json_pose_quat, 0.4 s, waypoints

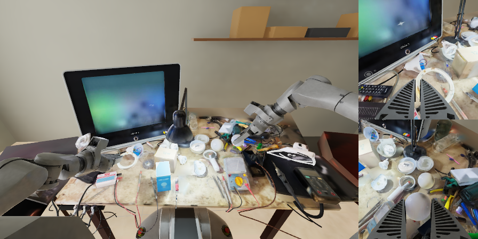R 370 -290 166, 32 39 -86, 78 -63 0, 63. L 293 321 119, 76 -19 -62, -32 -94 -11, 11. Base. Camera -240 25 642, 86 -1 -50, -1 -100 0
{"right": {"position": [0.370, -0.290, 0.166], "rotation": [0.112, -0.870, -0.418, -0.239], "gripper": 0.063}, "left": {"position": [0.293, 0.321, 0.119], "rotation": [0.021, 0.884, -0.173, 0.435], "gripper": 0.011}, "base": [0.000, 0.000, 0.000]}

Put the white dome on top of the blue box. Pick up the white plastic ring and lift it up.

{"right": {"position": [0.320, -0.222, 0.180], "rotation": [0.127, -0.863, -0.374, -0.315], "gripper": 0.057}, "left": {"position": [0.228, 0.293, 0.146], "rotation": [-0.040, 0.864, -0.108, 0.491], "gripper": 0.000}}
